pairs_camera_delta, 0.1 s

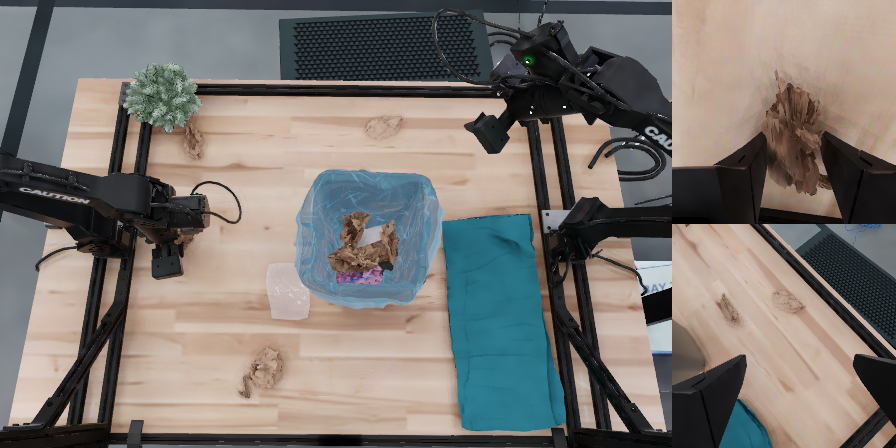R 256 -196 883, -45 -7 89, 63 -73 26, 80. L -332 38 1047, -2 32 95, 19 93 -31, 35. Camera 1019, 1 -32 -95

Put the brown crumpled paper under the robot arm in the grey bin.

R: position x=+0 y=+0 z=+0 rotation rx=-0.1 ry=+0.0 rz=+0.0 grip=-1 | L: position x=+0 y=-13 z=-38 rotation rx=+0.0 ry=-0.2 rz=+0.1 grip=-35
